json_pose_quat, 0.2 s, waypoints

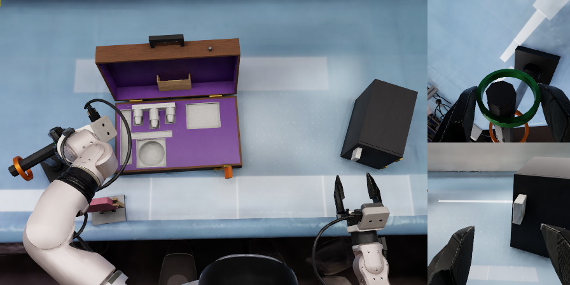R 249 -261 97, 100 6 -8, 6 -100 0, 59. L 323 355 100, 22 55 -81, -74 -45 -50, 58. Camera 98 33 940, 27 0 -96, 0 -100 0
{"right": {"position": [0.249, -0.261, 0.097], "rotation": [0.019, -0.735, -0.020, -0.678], "gripper": 0.059}, "left": {"position": [0.323, 0.355, 0.100], "rotation": [0.309, -0.851, 0.424, 0.026], "gripper": 0.058}}

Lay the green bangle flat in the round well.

{"right": {"position": [0.249, -0.260, 0.097], "rotation": [0.020, -0.735, -0.020, -0.678], "gripper": 0.060}, "left": {"position": [0.322, 0.357, 0.100], "rotation": [0.312, -0.850, 0.424, 0.029], "gripper": 0.016}}
